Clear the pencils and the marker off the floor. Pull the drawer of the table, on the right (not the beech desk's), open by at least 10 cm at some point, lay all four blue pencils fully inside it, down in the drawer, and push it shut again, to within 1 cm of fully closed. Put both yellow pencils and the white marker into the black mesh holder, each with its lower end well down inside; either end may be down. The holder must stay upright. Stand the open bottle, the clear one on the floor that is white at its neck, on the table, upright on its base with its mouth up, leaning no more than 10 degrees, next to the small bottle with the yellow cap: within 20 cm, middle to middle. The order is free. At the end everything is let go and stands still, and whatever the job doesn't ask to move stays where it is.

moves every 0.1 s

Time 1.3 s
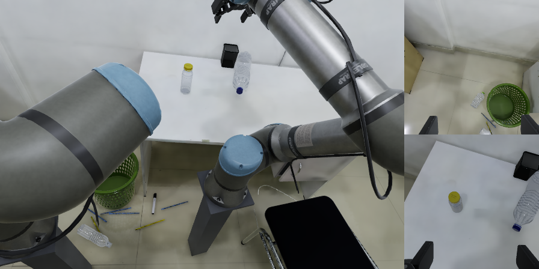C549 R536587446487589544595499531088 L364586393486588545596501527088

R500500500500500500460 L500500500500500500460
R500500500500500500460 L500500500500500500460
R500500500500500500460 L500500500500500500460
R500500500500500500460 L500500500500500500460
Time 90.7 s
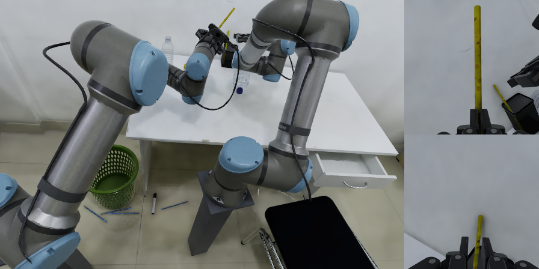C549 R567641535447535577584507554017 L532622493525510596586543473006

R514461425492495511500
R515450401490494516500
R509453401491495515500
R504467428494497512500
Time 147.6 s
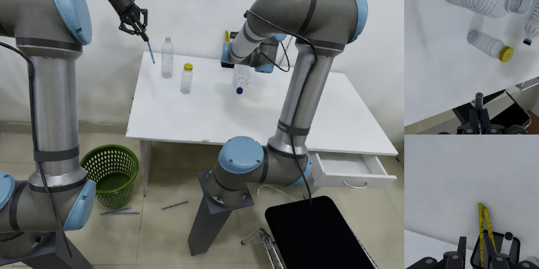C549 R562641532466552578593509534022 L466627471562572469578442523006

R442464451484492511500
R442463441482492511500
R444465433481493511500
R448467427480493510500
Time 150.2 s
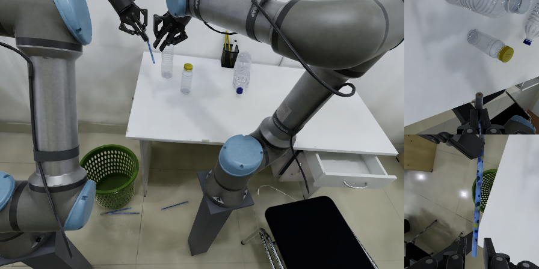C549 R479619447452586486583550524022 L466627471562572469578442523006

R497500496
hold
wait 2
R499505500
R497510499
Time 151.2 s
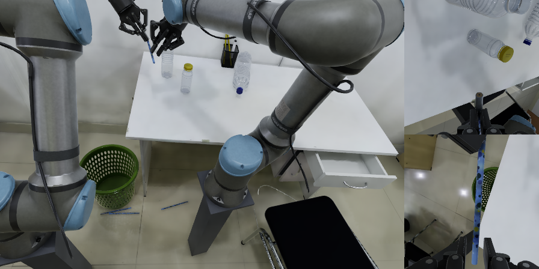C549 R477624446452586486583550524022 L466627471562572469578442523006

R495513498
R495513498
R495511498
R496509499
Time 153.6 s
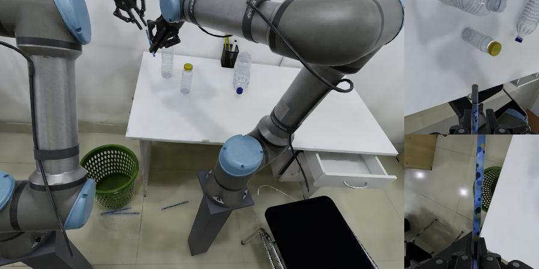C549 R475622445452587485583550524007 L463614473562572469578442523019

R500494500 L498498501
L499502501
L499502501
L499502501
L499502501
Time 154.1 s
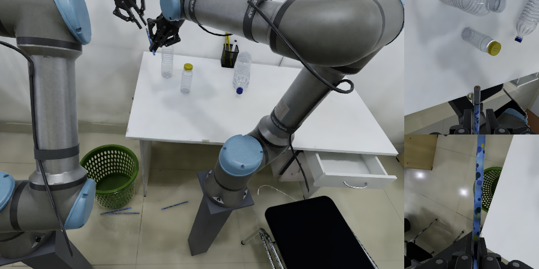C549 R475621445452587486583550524007 L463614473562572469578442523019

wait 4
R504501503500502499493
R517505513500505497493
R537511527501511495493
R559517541501516492493
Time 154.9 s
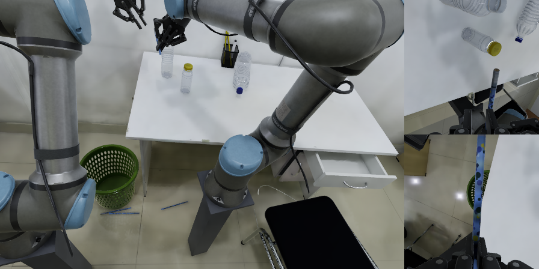C549 R480622449454588489586547520007 L463615473562572469578442523019

R581523548502521489493
R602527550501525486493
R622528546501529485493
R640529537499532483493
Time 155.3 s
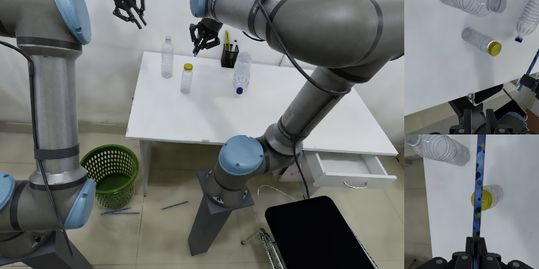C549 R521632468470595504595531489007 L463615473562572469578442523019

R654529523498535482493
R602519510498523488493
R606517498498523488493
R623518484496526486493
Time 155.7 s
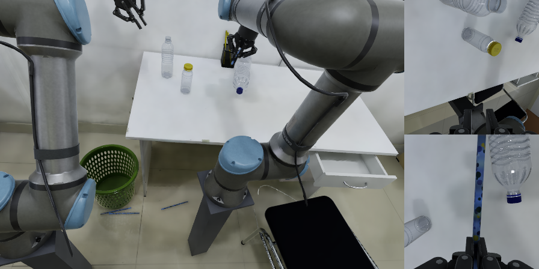C549 R564638471489599509589514457007 L463615473562572469578442523019

R610516484496523488493
R606515471495523488493
R613514456494525487493
R601512459495523488493
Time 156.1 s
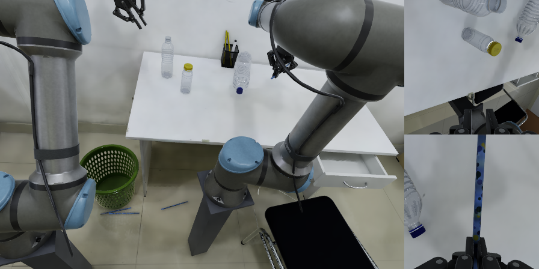C549 R602643462506600504574498433007 L463615473562572469578442523019

R591510450495521490493
R592509438494523489493
R618509411491530486493
R597507411490527488493
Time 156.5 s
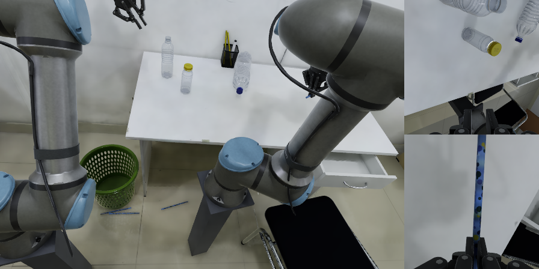C549 R642646435522597490546481413007 L463615473562572469578442523019

R577505415491522490493
R559504427493518492493
R541502443495513494493
R524502464496509497493
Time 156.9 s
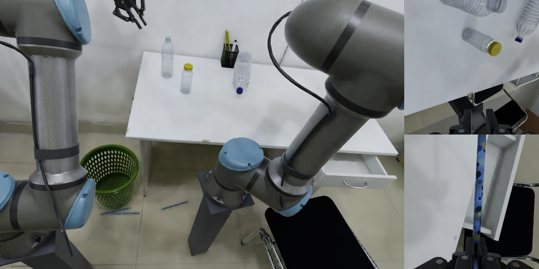C549 R663647411528593477524470408007 L463615473562572469578442523019

R509502484498504499493
R501502495
R500501500
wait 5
R506510498501501503493
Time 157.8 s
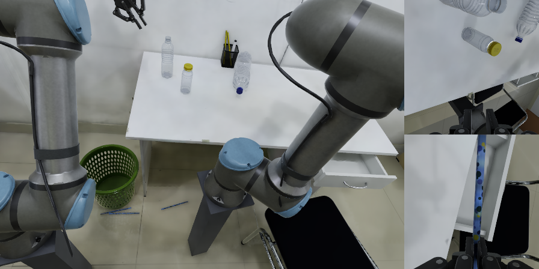C549 R664647408528593475522469408007 L463615473562572469578442523019

R521533492504501509493
R543562483508502515493
R558585471513502518493
R563594461517502517493
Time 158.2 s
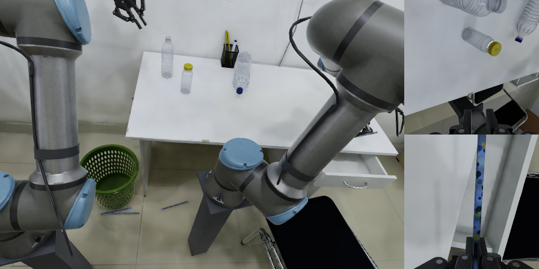C549 R676666403512598483524480405007 L463615473562572469578442523019

R554585457517502513493
R537559467513501508493
R517527483506501503493
R505507496
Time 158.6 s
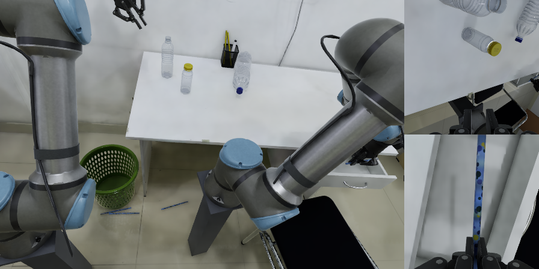C549 R691690390500600500524500403007 L463615473562572469578442523019

hold
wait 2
R500504501
R500509501
R500514500
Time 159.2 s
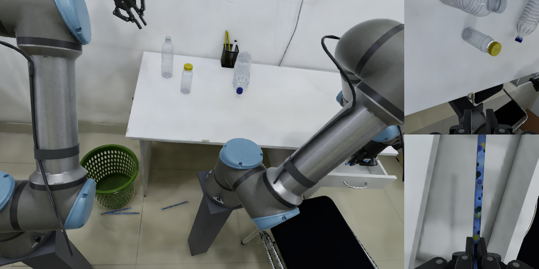C549 R691691390500600500523500403007 L463615473562572469578442523019

R500516500
R502515500500496500493
R504515501500492500493
R507513502500485500493
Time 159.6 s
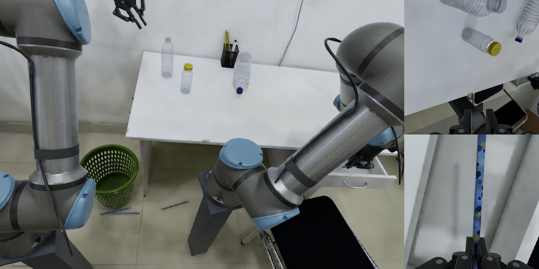C549 R692697391500600500530500405007 L463615473562572469578442523019

R510511502500482500493
R512509502500480500493
R512509502500480500493
R512510503500480500493
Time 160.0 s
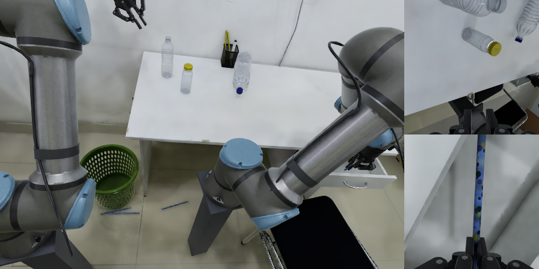C549 R695701391500600500552500415007 L463615473562572469578442523019

R511510502500480500493
R512510502500480500493
R512510502500480500493
R512510503500479500493
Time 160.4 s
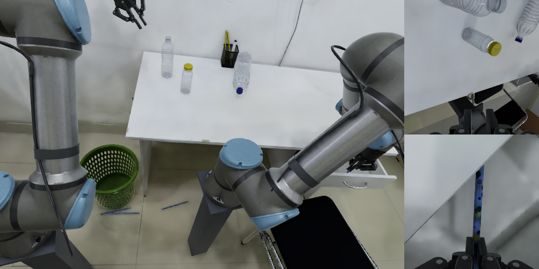C549 R699704392500600500572500431007 L463615473562572469578442523019

R511510502500480500493
R512510502500480500493
R512510502500480500493
R510511502500483500493
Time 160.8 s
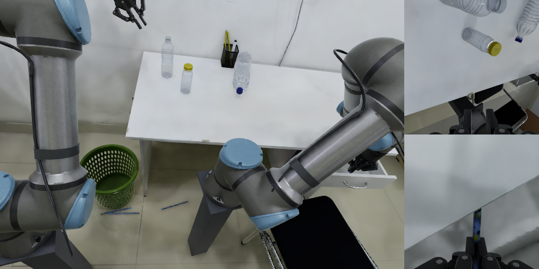C549 R703708393500600500587500451007 L463615473562572469578442523019

R507511502500487500493
R505510501500494500493
R503508500
R502505500500500500514
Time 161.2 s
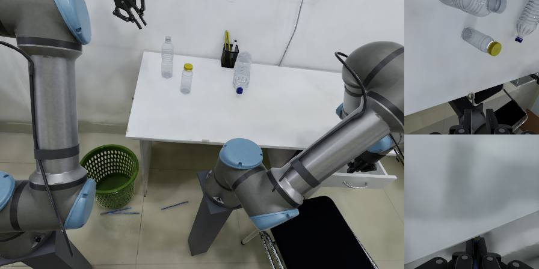C549 R704711394500600500591500459007 L463615473562572469578442523019

R501502500500500500509
R501500500500500500509
hold
R501495500
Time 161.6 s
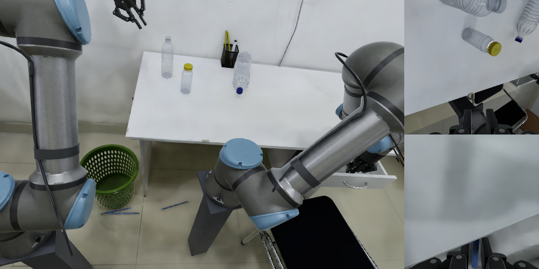C549 R704712394500600500591500459016 L463615473562572469578442523019

R500490499
R500486500
R501484500
R500485500
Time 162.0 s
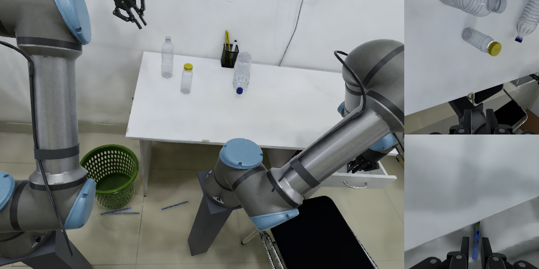C549 R704708393499600500591501459016 L463615473562572469578442523019

R501484500
R501484500
R501484500
R501484500
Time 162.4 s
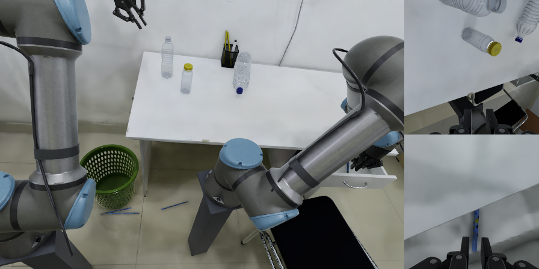C549 R704702393499600500591501459016 L463615473562572469578442523019

R501484500
R501485500
R501485500
R501490500
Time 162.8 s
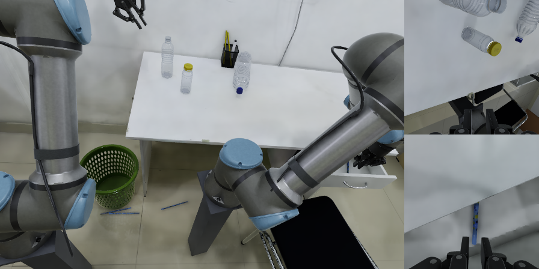C549 R704698393499600500591500459016 L463615473562572469578442523019

R501494500
R501498500
hold
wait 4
L493509503499499502500
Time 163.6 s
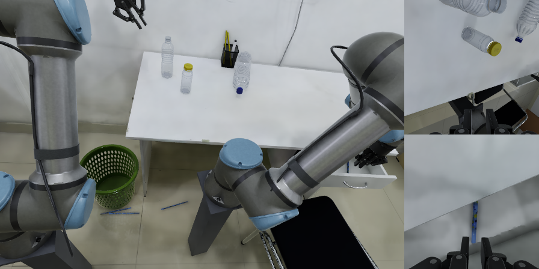C549 R705697393500600500591500459016 L463615473562572469578443523019

L474537512495495505500
L445579522490490509500
L416623526484484513500
L438590516488489509500
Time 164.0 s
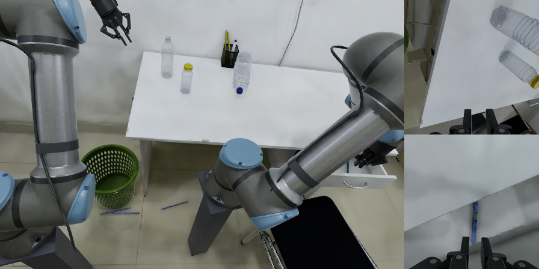C549 R705697393500600500591500459016 L443644480558575467580456540019

L424609507485486512500
L404639494481483515500
L415625492483484513500
L414631473482483513500
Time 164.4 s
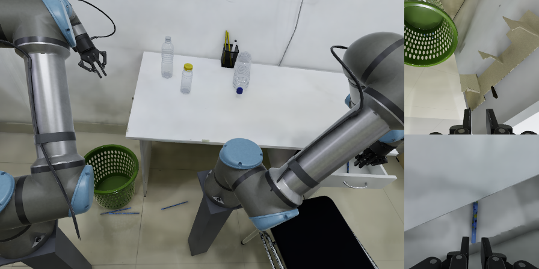C549 R705697393500600500591500459016 L414686479552577463576479562019

L406649449479480516500
L417631452481483514500
L428625434480483514500
L432632411478482515500
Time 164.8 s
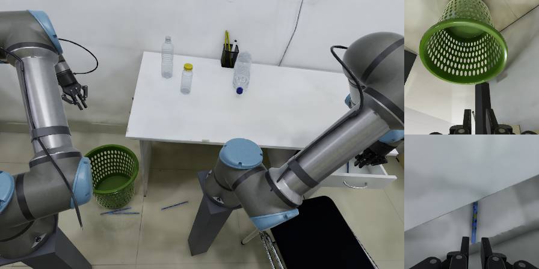C549 R705697393500600500591500459016 L384734460547576455561509579019

L441617419480483513500
L458600413482485512500
L469596403481485512500
L474583412483487511500
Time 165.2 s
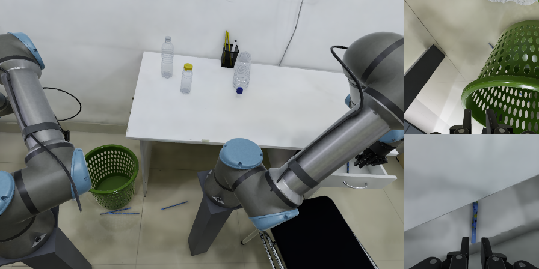C549 R705697393500600500591500459016 L367775425545571446540539583019

L487565421486490509500
L495556424487490509500
L497561411485489509500
L501535445490493506500
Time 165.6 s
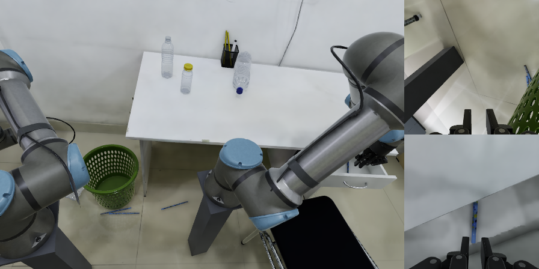C549 R705697393500600500591500459016 L364795398545566440524555580019

L502514475496498502500
L501503494
hold
hold
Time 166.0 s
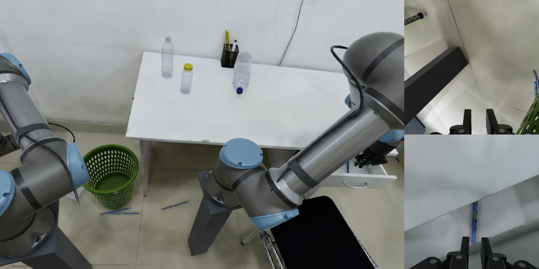C549 R705697393500600500591500459016 L365797394545565439523557579019

hold
L503510500502498499500
L512536497506492496500
L527572493513484493500
L543599490519477490500
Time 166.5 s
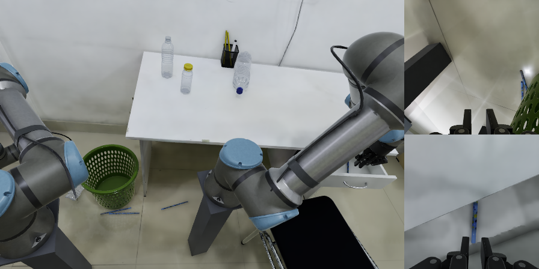C549 R705697393500600500591500459016 L371813393555568452516548586019

L555610491524473489500
L563606493527471489500
L566591495529472491500
L563570498527474493500
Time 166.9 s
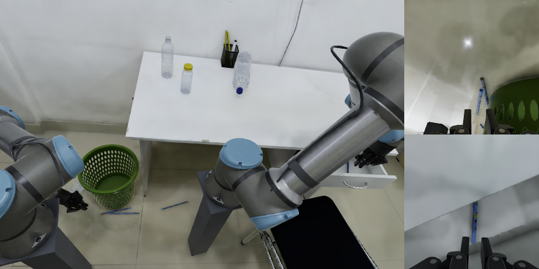C549 R705697393500600500591500459016 L393850390573568499487516598019

L552547500522480496500
L534527501514487498500
L516511500506494500500
L504503500
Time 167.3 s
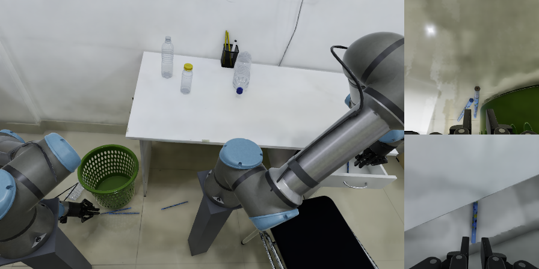C549 R705697393500600500591500459016 L404859390573564521472500596019

hold
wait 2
L503503500
L504505501
L505508502
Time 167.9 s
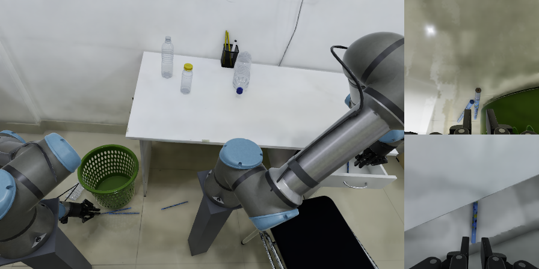C549 R705697393500600500591500459016 L405860390573565521472500596019

L503505501
L503505501
L503505501
L504506501
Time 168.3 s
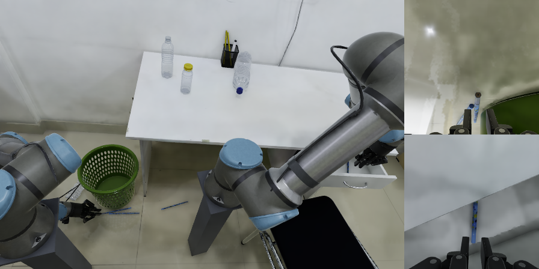C549 R705697393500600500591500459016 L406862391573565522472500596019

L503505501
L503504501
L502503501
L503503501
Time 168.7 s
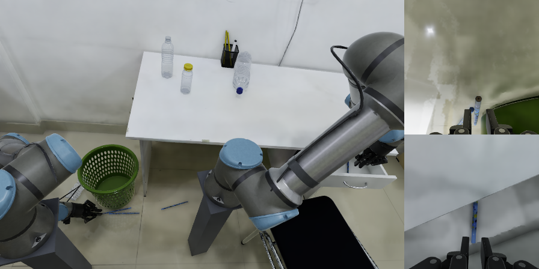C549 R705697393500600500591500459016 L407864391573565522472500596019

L502503501
L502504501
L502503500
L502503500
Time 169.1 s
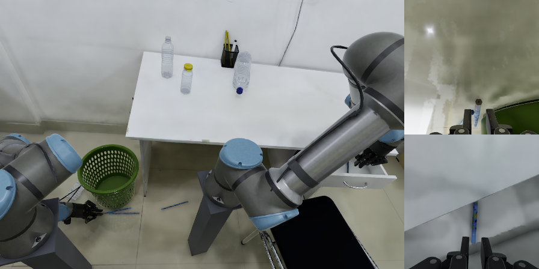C549 R705697393500600500591500459016 L407865391573565522472500596019

L502502501
L502503501
L502502501
L502503500
